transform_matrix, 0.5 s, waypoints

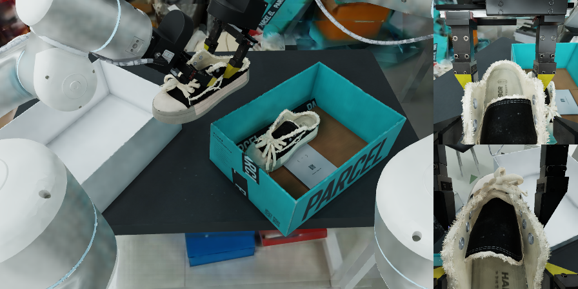R 723 19 276, -30 40 -87, 82 57 -1, 69. L 689 61 287, 41 -59 -69, -82 -58 1, 84. Camera 50 38 801, 64 -2 -77, -1 -100 1
right matrix: -0.491 0.820 -0.296 0.723 0.713 0.573 0.405 0.019 0.501 -0.012 -0.865 0.276; gripper: 0.069
left matrix: 0.403 -0.818 0.411 0.689 -0.564 -0.576 -0.592 0.061 0.721 0.007 -0.693 0.287; gripper: 0.084

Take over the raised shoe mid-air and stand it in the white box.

right gripper: 0.028
left matrix: 0.406 -0.816 0.412 0.690 -0.563 -0.578 -0.591 0.062 0.720 0.008 -0.694 0.287; gripper: 0.043
